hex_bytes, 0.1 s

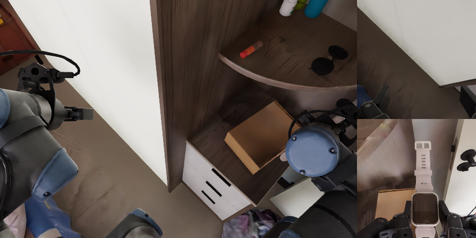R 387 580 271, 57 69 44, 52 11 -84, 37. L -275 581 320, 2 88 48, 100 -1 -1, 88. Camera 996, 1 88 47, 100 -2 0

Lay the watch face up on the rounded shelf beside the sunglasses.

90F7567567F17BB7DEFFD800800800800800800000
